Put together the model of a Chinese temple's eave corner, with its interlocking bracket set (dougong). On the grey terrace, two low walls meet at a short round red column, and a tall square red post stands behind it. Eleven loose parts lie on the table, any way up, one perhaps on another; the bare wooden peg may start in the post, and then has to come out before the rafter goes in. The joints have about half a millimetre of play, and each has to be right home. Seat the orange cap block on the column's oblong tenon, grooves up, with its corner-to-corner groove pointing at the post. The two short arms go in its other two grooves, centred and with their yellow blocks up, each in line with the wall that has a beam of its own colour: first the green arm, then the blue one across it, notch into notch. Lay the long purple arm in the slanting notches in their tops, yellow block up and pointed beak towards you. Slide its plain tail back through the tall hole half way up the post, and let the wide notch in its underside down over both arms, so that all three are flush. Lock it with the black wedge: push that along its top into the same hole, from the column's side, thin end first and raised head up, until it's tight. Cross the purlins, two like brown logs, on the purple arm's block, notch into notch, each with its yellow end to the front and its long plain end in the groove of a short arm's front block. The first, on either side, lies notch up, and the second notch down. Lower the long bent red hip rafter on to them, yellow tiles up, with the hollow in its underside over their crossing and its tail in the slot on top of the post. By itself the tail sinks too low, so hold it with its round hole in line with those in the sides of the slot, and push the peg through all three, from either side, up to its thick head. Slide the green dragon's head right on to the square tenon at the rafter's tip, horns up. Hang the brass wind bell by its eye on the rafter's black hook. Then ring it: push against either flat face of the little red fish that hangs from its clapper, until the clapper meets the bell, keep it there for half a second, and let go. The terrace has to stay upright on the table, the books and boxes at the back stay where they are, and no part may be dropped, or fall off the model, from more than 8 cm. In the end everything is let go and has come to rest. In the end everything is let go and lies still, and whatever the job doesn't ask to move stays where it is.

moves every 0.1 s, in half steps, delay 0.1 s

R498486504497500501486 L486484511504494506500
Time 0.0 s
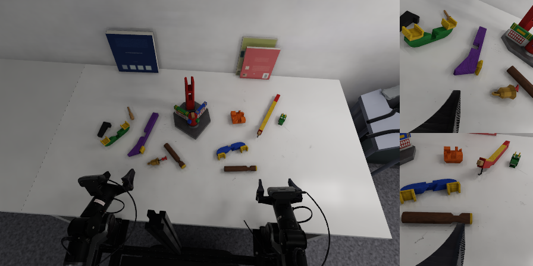C559 R577709326502539592600492501100 L438706332519540590594465496100

R497472507495500502486 L470466524509488510500
R495454517490498502493 L457436542518484519500
R495442526488498503500 L451408557526482525500
R493440536484496502500 L462388571534488528500
R493440545483496503500 L474380578537494530500
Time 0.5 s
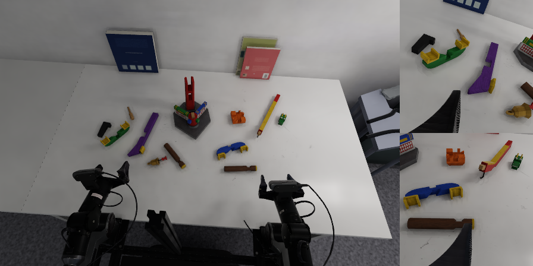C559 R576699330500546589600495503087 L430695341504532595597478503100

R491446555481496503500 L499380582537506530500
R489452561481496503500 L522384584537516530500
R486460570481496503500 L549398581534528526500
R487466575479498502500 L568410578532536523500
R488476582480498500500 L583430570526544516500
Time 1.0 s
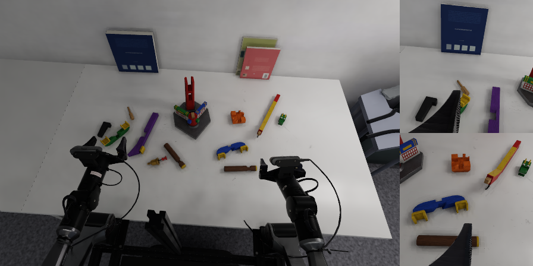C559 R574691342496557582600498506087 L434678356510515598600496491100

R492486558487498499500 L573456548516540509500
R491490560487498499500 L586468542512548507500
R486496572485498500500 L601486538505554504500
R482498590483496499500 L617494537503564503500
R479510598483496499500 L613506522496564498500
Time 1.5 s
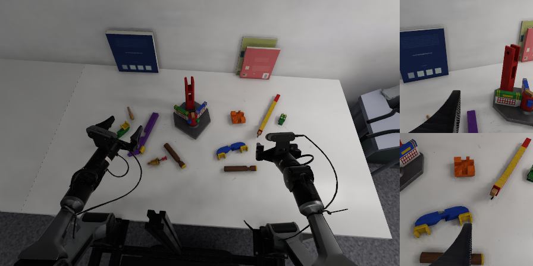C559 R571689356495565576600499507087 L452673366541511591591504459100

R478518600481496498500 L605516509492560499500
R473534602480498500500 L586520499490552498500
R472538603480498500500 L569522493488544497500
R471552601481498498500 L552514492491534496500
R472560599481496498500 L538510493493526495500
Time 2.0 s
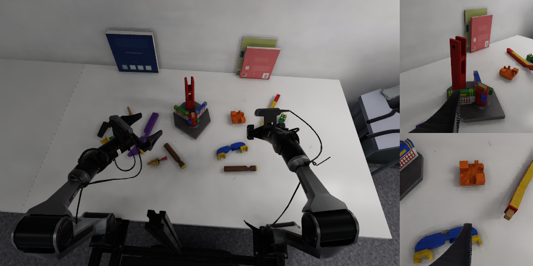C559 R566696378493576565600501509087 L468680367569518570571499430100

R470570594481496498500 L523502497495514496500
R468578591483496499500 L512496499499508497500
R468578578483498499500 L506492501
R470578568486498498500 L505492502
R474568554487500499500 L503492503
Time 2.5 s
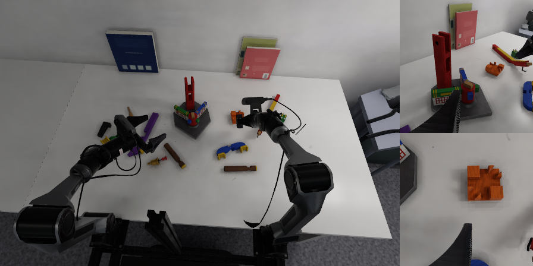C559 R560712395493583555599501511087 L470681366573519566567497426100

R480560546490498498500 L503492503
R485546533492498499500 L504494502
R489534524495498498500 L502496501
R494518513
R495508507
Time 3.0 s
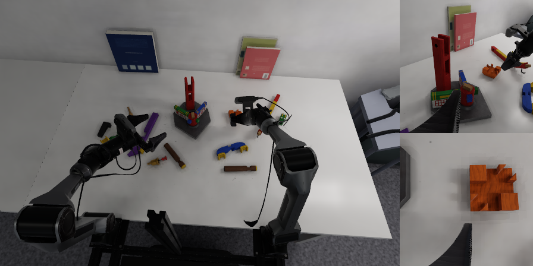C559 R557722401493586550599502512087 L471680366574518565567497426100

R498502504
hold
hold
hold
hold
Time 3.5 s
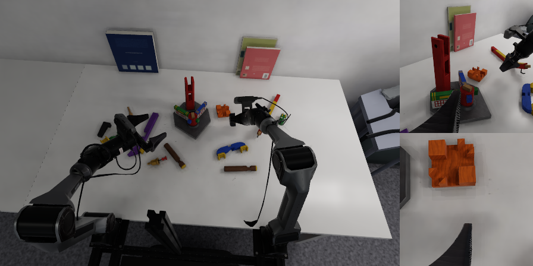C559 R556722402493586550599501512087 L471680366574518565567497426100

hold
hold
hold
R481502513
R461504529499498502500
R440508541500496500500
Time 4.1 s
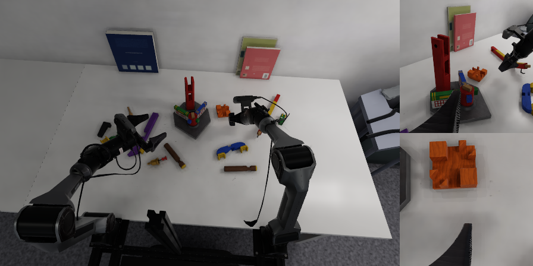C559 R554723404493586550599501512087 L471680366574518565567497426100

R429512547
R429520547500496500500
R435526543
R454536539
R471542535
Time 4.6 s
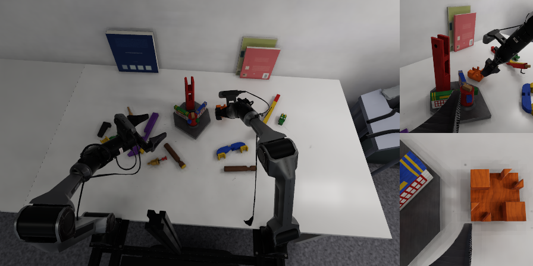C559 R540728414491586550599501515087 L471680366574518565567497426100

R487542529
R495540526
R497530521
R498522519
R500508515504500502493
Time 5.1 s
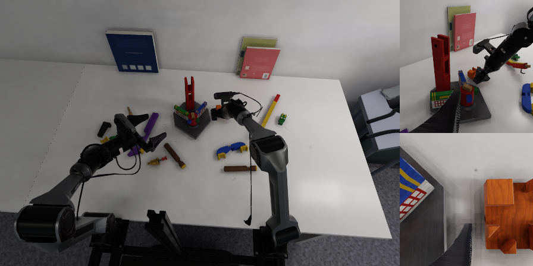C559 R538736418492587548599501515087 L471680366574518565567497426100

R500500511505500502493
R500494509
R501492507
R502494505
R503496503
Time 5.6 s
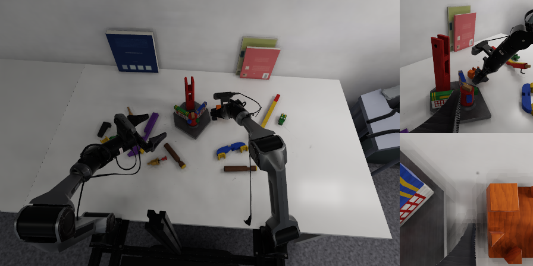C559 R537737419491587549599501515081 L471680366574518565567497426100

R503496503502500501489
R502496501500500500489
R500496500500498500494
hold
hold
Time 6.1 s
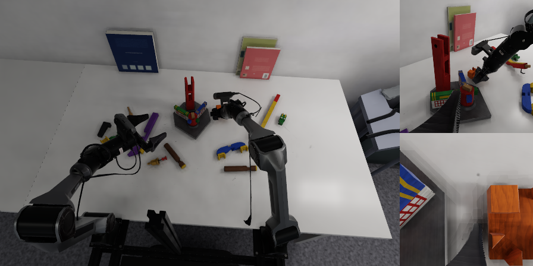C559 R537737419491586550599501516070 L471680366574518565567497426100

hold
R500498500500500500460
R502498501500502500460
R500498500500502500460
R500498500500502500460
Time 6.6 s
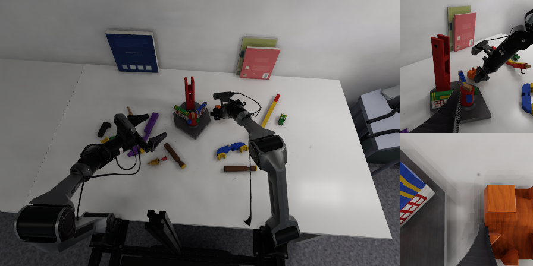C559 R537737419491586550599501516060 L471680366574518565567497426100

R500498500500500500460
R500490500
R500484500
R500466500
R499448502
R499436502
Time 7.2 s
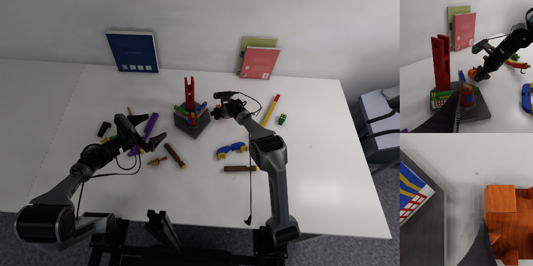C559 R538734418492587549599500516060 L471680366574518565567497426100

R499434502
R497446501
R497458501
R497474501
R497486501
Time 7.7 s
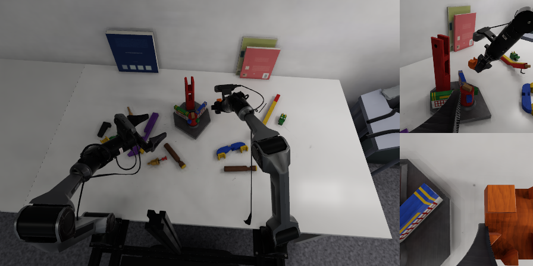C559 R538724419492586550599501515060 L471680366574518565567497426100

R497492501
R497494501
R497494501
R497494501
R497496501
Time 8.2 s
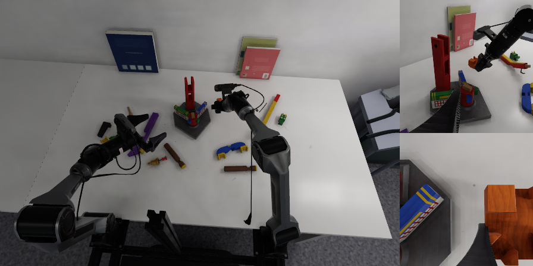C559 R538723419492586550599501516060 L471680366574518565567497426100

hold
hold
hold
R483482499500488504490
R464466497500478511490
R440438493502460516490
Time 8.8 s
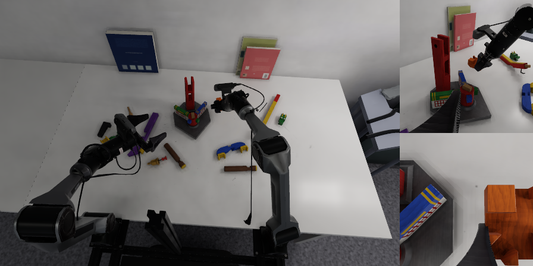C559 R535721419487586549598503521060 L471680366574518565567497426100

R423420490506448522490
R413422479508440521490
R405432469510434517490
R408466455507436510490
R412490446504440506490
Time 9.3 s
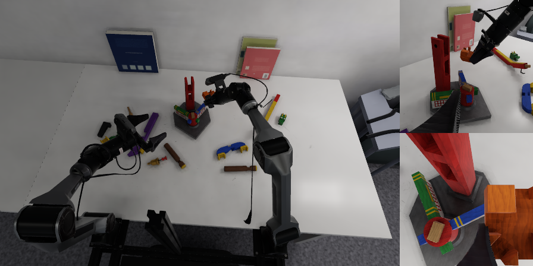C559 R519706415458580542581513557060 L471680366574518565567497426100

R420514443502446501490
R427524442502450501490
R445540452500462500490
R459550460498470499490
R476548476496484498490
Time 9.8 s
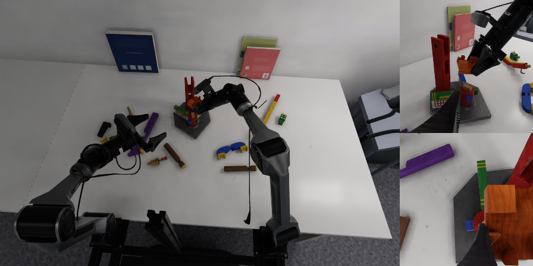C559 R506708406445578529559511580060 L471680366574518565567497426100

R488548488496492500490
R493540495
R496532498
R498524499
R500520500
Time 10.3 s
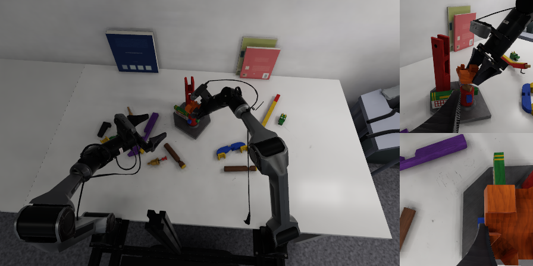C559 R505712404444578526555512583060 L471680366574518565567497426100

R500520500
R500520500
R498518499
R500514500
R500506500
hold
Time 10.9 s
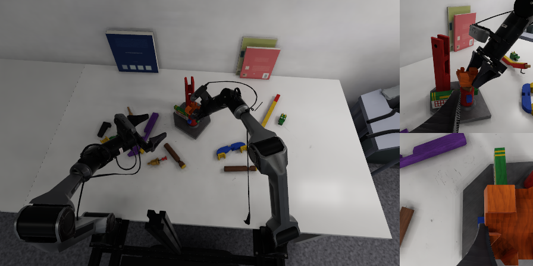C559 R505715404444579525556513582060 L471680366574518565567497426100

hold
hold
R499506497
R497512497
R498516495
R498514495
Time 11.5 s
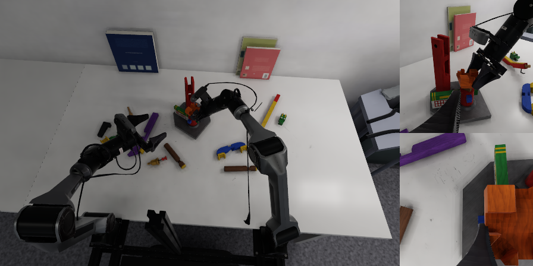C559 R505716404444579525556513582060 L471680366574518565567497426100

R493510495
R487506494
R486506492
R482506492
R482508492501496494490
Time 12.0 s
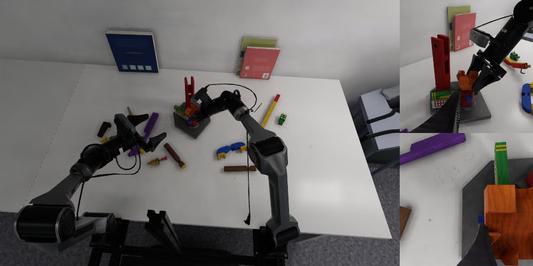C559 R504717404444578526556513582060 L471680366574518565567497426100

R486508492500498489490
R493508495502498481490
R495506496502500477490
R496508498502500475490
R498510499502500475490
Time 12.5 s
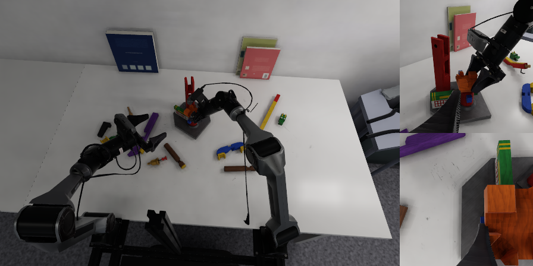C559 R503717404452583527556505582060 L471680366574518565567497426100

R498514499503500484490
R500516500502500490490
R500518500
R499520497
R498518499
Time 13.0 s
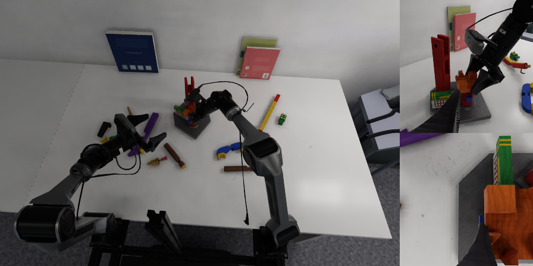C559 R503717403457586529557501582060 L471680366574518565567497426100

R500516500
R500516500
R498516499
R498516499
R498516499
R498516499
R498514499
R498514499
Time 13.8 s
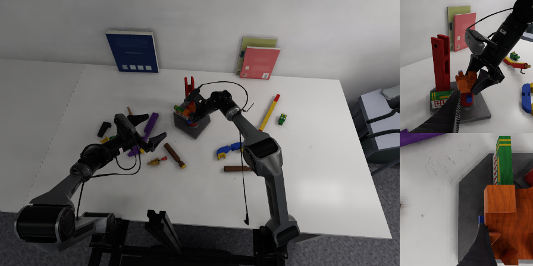C559 R503717403457586529557501582060 L471680366574518565567497426100

R498514499
R498510499
R501504498
R501508498
R499512497
R499514497
R499518497497500497490
R499516497
R498516499
R498514499
R498512499
R498512499
R498514499
R500514500
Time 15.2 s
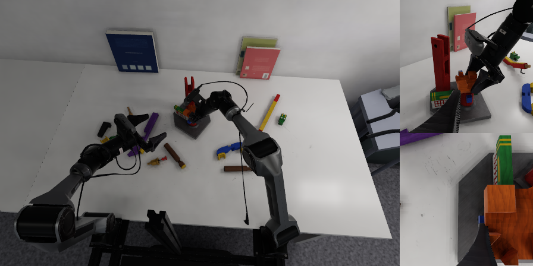C559 R503717403458586529557500582060 L471680366574518565567497426100

R500514500
R498512499
R498512499
R498512499
R498512499
R501510498
R502510496
R502512496
R502516496
R502518496
R502522496497498497490
R501516498
R501504498
R501502498499500497490
R500500500
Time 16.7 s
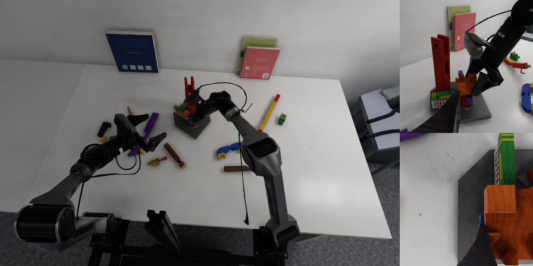C559 R503719403458586528557501582060 L471680366574518565567497426100

hold
hold
hold
hold
R500498500500500500490
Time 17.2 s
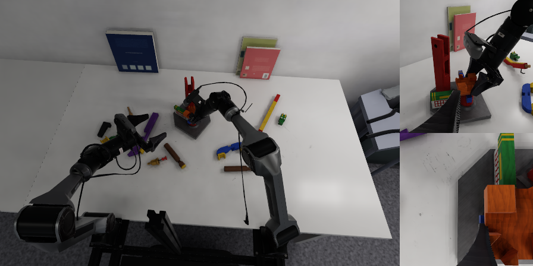C559 R503719403459587528557501582060 L471680366574518565567497426100

R500496500
R500496500502500501522
R500498500502500501521
R500498500502500501518
R503496499
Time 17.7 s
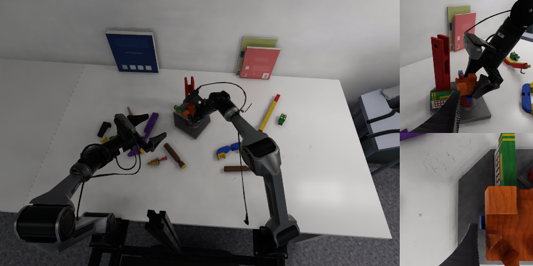C559 R503720403459587528557500582079 L471680366574518565567497426100

R504494500
R504494502
R502490501
R511474496 L489508526493488501460
R517460490 L475514552486478502460
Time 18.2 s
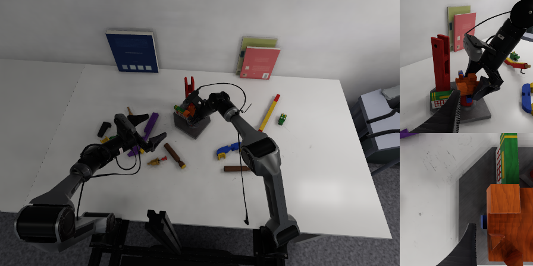C559 R503720403459587528557501582080 L471680367573518566567497426085

R535438480499498506500 L453526586475458502473
R551428470495496511500 L436536610467444501492
R574426461491494526500 L422544616461434500500
R586426453490492542500 L414552615456428500500
R590420455497494556500 L412558599455426498500
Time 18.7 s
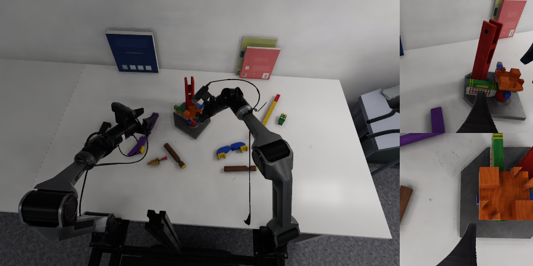C559 R514707398449582525555508583080 L459686387546535581588486456058

R588410458507496562500 L413562584455426498500
R584398467521504562500 L416564561454426495500
R582392473531510559500 L419566545454426495500
R575398479535514550500 L426568524454426495500
R570406485535516544500 L432568509453426497500
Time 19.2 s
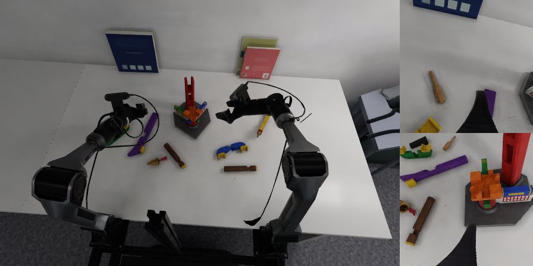C559 R534689392425553539555519581080 L442699401505560580597479510058

R559422489533516534500 L443566490453428497500
R552434490530516526500 L451564476453428497500
R538448493524512519500 L463556464457436498500
R527458492520508515500 L471550457461442500500
R513470495510504511500 L483538455466452502500
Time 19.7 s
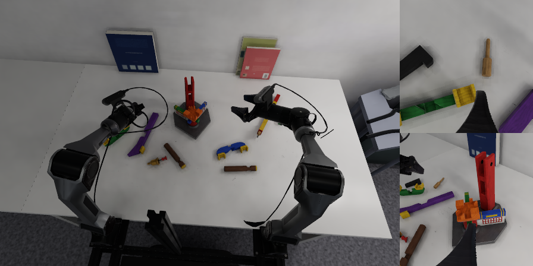C559 R546678391424533557563513576080 L433711398474580553581488558058

R502480495508500508500 L489530456471460502500
R498486495504498506500 L495522461477470503500
R496488494502496505500 L498516466481476503500
R498488495502496505500 L498510475486486502500
R495488496502496505500 L498504484493492501500
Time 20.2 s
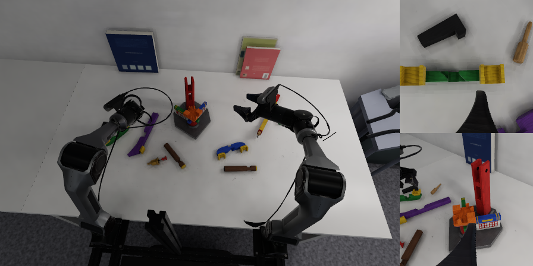C559 R546677391424530558564513576080 L432715392464586536568498574058

R497490497 L500502489
R498492499 L501500494
R500494500 L500500491
L500500491
L501502494
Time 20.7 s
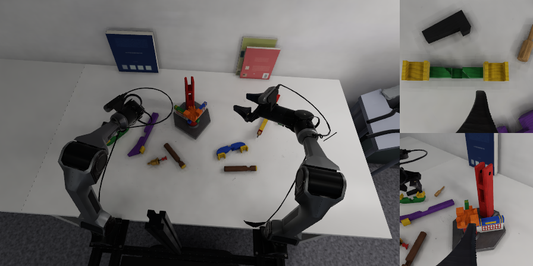C559 R546676390423529557562514577080 L432715392463586535567499574058

L500500496
hold
hold
hold
hold
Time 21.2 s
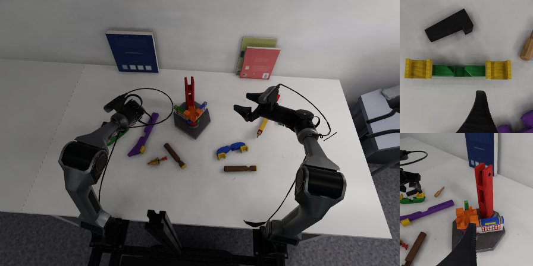C559 R546676391423528557562513577080 L432715391463587534566499575058

L491520509
L483542519
L475558526
L470564528
L472558525
L475550522
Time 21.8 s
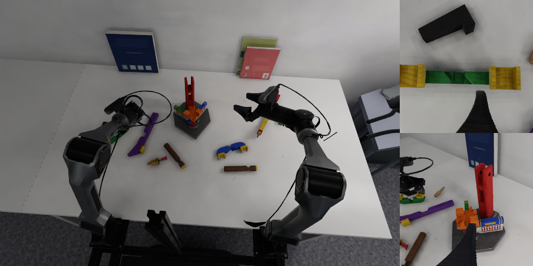C559 R546676391423528557562513577080 L429724394463587532566500576058

L479540517
L483532514
L487522510499502502494
L491514505499502502494
L494506504
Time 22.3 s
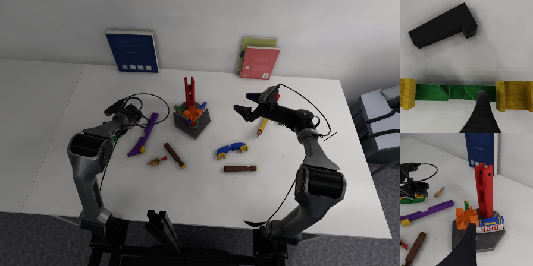C559 R546676391423528557562513577080 L426730396463587532566501576052

L496502505
L496502505
L494502504
L496502505502502501489
L497502503502500501489
L499502502500500500494
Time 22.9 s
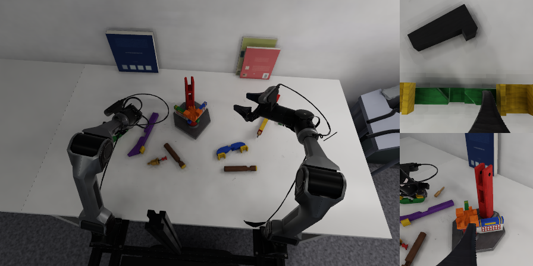C559 R546676391423528557562513577080 L426730397462587533566500575042

hold
hold
hold
L501500498500500500460
L501500498500500500460
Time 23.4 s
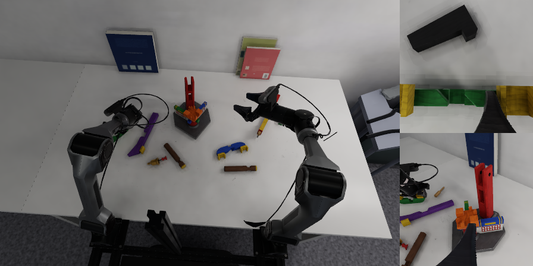C559 R546676391423528557562513577080 L426730397462587533566501575032

L501500498500500500469
L500500500500500500469
L501500498500500500469
L501492498
L501484498
L498468499
L500448500
L499432502
L499426502
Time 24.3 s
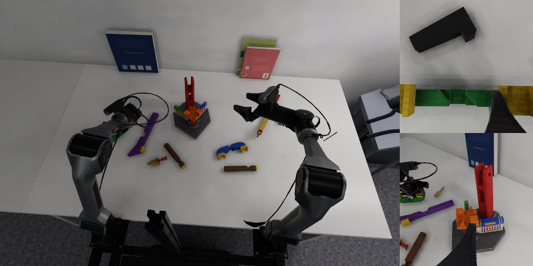C559 R546676391423528557562513577080 L426726397463587533567500575032

L498436499
L498446499
L498464499
L498474499
L498482499
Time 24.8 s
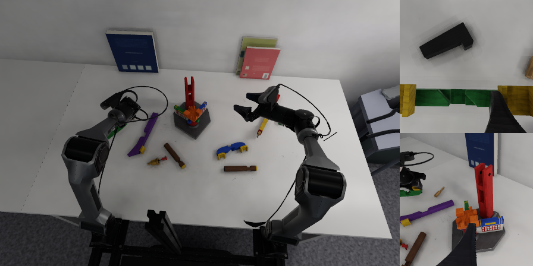C559 R546676391423528557562513577080 L426719397463587533567501575032

L499482502
L499482502
L499482502
L499486502
L499492502
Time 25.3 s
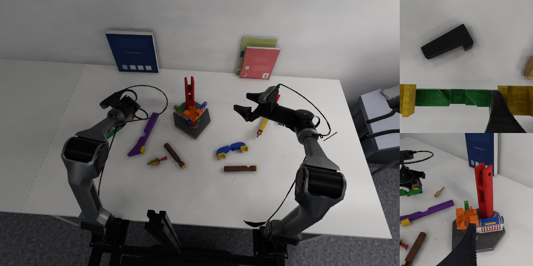C559 R546676391423528557562513577080 L426717397463587533566500575032

hold
hold
hold
L525494507501512498490
L553486513502524495490
L591474521503540493490
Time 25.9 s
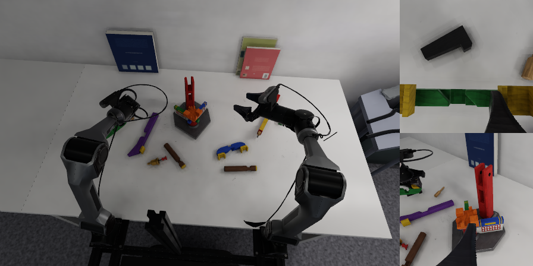C559 R546676391423528557562513577080 L427716397464587534569500573032

L625466525507552490490
L648456526509562489490
L660450523512566488490
L664446516516570489490
L666444510517572490490
